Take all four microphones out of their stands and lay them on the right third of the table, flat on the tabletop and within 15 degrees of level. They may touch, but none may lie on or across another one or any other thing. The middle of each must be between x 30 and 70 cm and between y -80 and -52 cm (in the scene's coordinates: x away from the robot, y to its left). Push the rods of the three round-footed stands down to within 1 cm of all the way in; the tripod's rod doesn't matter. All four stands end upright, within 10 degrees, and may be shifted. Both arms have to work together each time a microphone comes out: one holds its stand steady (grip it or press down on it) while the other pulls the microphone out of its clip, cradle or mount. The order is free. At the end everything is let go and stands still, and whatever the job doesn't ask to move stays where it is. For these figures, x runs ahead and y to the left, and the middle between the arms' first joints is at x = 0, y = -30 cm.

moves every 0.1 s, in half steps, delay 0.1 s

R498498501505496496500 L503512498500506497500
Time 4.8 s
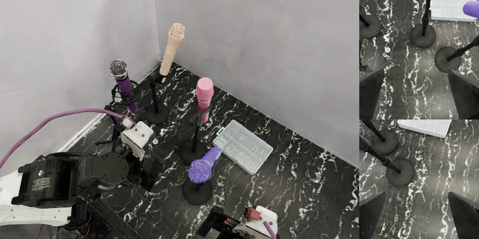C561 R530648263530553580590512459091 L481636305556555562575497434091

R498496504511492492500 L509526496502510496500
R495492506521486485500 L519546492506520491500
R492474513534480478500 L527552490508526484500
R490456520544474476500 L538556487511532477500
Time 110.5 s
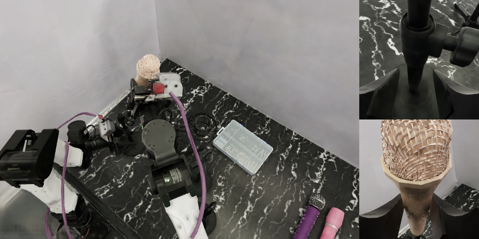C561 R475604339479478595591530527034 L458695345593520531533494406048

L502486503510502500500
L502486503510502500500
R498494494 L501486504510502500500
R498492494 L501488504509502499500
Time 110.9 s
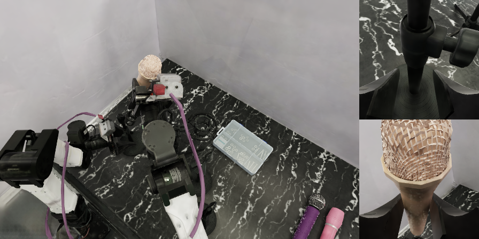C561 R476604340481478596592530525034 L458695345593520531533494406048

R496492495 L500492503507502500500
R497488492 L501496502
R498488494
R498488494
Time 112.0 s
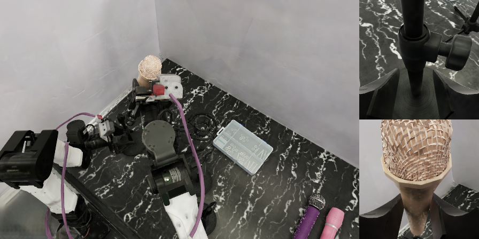C561 R476605340481478596592530525034 L458693346593518531532499405048

R547490446475502506490 L473482483
R562492433469504508490 L466476477500492503500
R568502441467506509490 L469486471494494502500
R575524450461506508490 L471496464488494501500
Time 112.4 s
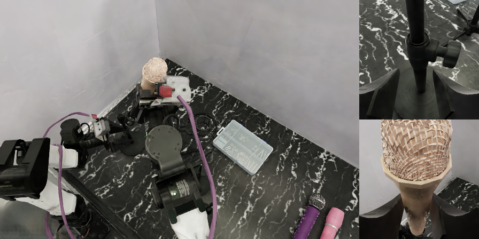C561 R480599330482485597592532522034 L455688346592518534534504406048

R577550459456506507490 L473502463486496501500
R576578465447506506490 L472502461486496501500
R554582478454504504490 L481506464486496501500
R552580477455502506490 L484506465484498499500
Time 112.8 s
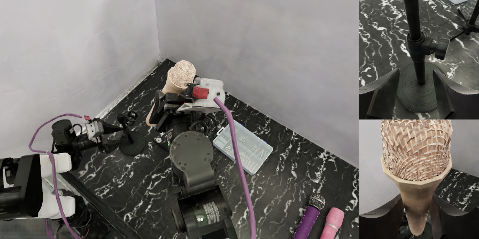C561 R493595322487496599592537513034 L450684344591518537537507407048

R557576473455500506490 L485506466484498499500
R570570464453502507490 L481502467486496498500
R562552470463502507490 L483500473489496498500
R564542466466502507490 L485494476489498498500
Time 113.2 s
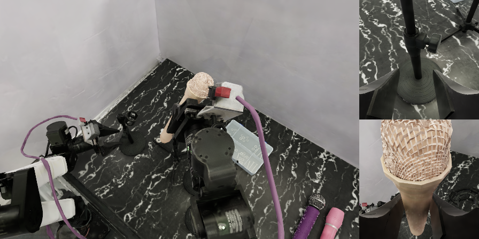C561 R503604317490515598592539504034 L448682341590520539538506408048

R561536465469500508490 L487494475489498498500
R571540461467502509490 L484488477489498498500
R562536470471502508490 L487486482493498497500
R562542470470502509490 L487484482492498496500
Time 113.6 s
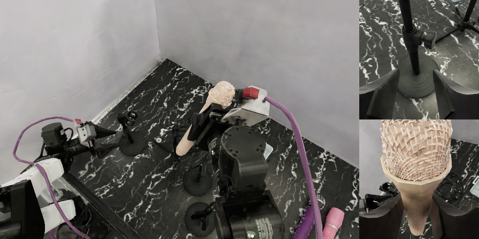C561 R514607313492527596591541496034 L445681339589521540540505408048

R559546472469502508490 L490484480490500497500
R566556472466502507490 L488478479492498496500
R556556482470502507490 L490478483493500497500
R559574487467502506490 L492480479492500496500
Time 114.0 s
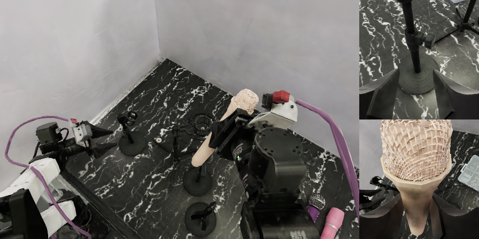C561 R524608307494536593590542489034 L443678338588521542541506409048

R557588491463500507490 L494480477489500495500
R565596487459500505490 L492474479491498494500
R555586495465500503490 L495476479494500495500
R555598495462500503490 L498470480493500493493
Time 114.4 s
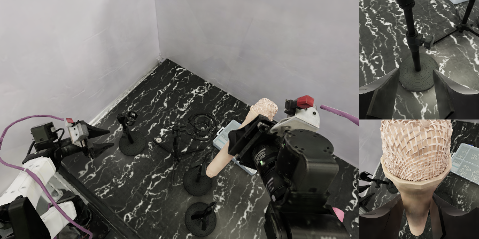C561 R534612303497545589589542482034 L441674336588522542542506410048

R553608491461500504490 L498464480491502494493
R561612488459500505490 L498454480491500494494
R553598491464500504490 L499460481493500493500
R553604488464502504490 L505456476491502491489
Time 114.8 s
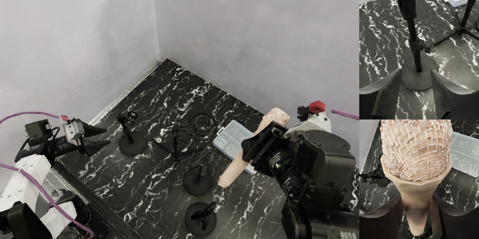C561 R542619300499556583589539475034 L440669336587523543542508410041

R550610484461500504490 L510448476490504493490
R554616476459502505490 L510432480490504493492
R548608480462502505490 L510442483491504491500
R547616476457502506490 L516446481489506491489
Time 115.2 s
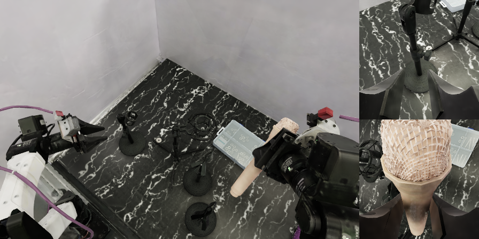C561 R549625297501563578588536470034 L440662335588523542542508409032

R545618470456502507490 L520446480487508489490
R549628465453502507490 L524434485487508489492
R542620469457502509490 L524446485489508491500
R541624465455504510490 L529448486486510488489
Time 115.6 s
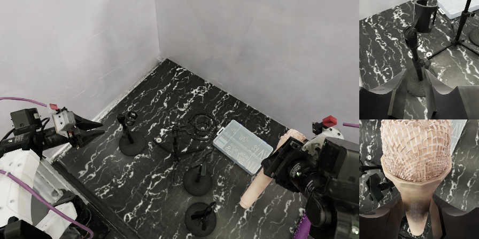C561 R556633292503571570588532464034 L441654335588522542540509409022

R541624461455504510490 L533446488483512487489
R546630454453504510490 L537436493483514487492
R539616459457504509490 L529444496487512489500
R540614456457506506490 L531450502487512489495
